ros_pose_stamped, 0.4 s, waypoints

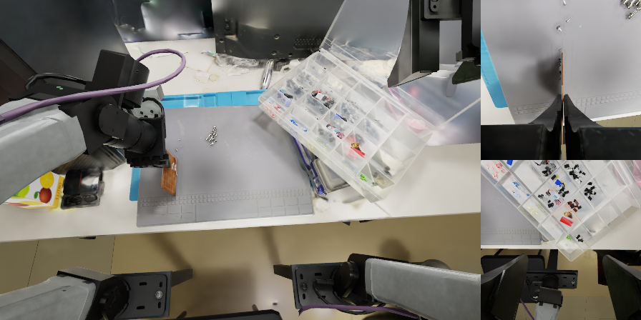R 271 -272 307, 45 1 -89, 2 -100 0, 87. L 259 137 67, 29 -16 -95, 1 -99 17, 2. Camera 56 -5 543, 39 -4 -92, -5 -100 3
right_pose: {position: {x: 0.2705, y: -0.2716, z: 0.3074}, orientation: {x: -0.972, y: -0.011, z: -0.234, w: 0.001}}
right_gripper: {position: 0.0866}
left_pose: {position: {x: 0.2591, y: 0.1368, z: 0.0669}, orientation: {x: 0.986, y: 0.019, z: 0.144, w: 0.081}}
left_gripper: {position: 0.0019}

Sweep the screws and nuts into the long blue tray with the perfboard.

right_pose: {position: {x: 0.2703, y: -0.2716, z: 0.3075}, orientation: {x: -0.972, y: -0.008, z: -0.234, w: -0.001}}
right_gripper: {position: 0.0870}
left_pose: {position: {x: 0.2504, y: 0.1300, z: 0.0882}, orientation: {x: 0.958, y: -0.229, z: 0.124, w: 0.118}}
left_gripper: {position: 0.0000}
